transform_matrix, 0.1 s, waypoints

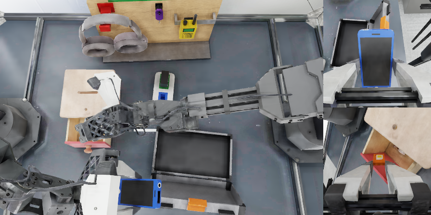R -17 181 129, 0 71 -71, 45 -63 -63, 19. L -179 42 276, -3 -74 -67, -100 3 0, 52. Camera -163 -9 792, 30 -1 -96, 0 -100 1
right matrix: 0.892 0.452 0.005 -0.017 0.316 -0.631 0.709 0.181 0.324 -0.631 -0.705 0.129; gripper: 0.019
left matrix: -0.020 -0.999 -0.028 -0.179 -0.674 0.034 -0.738 0.042 0.739 0.004 -0.674 0.276; gripper: 0.052

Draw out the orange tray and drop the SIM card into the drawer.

right matrix: 0.965 0.264 0.002 -0.018 0.184 -0.680 0.710 0.181 0.188 -0.684 -0.705 0.117; gripper: 0.004
left matrix: -0.019 -0.999 -0.027 -0.179 -0.675 0.033 -0.737 0.042 0.738 0.004 -0.675 0.276; gripper: 0.036
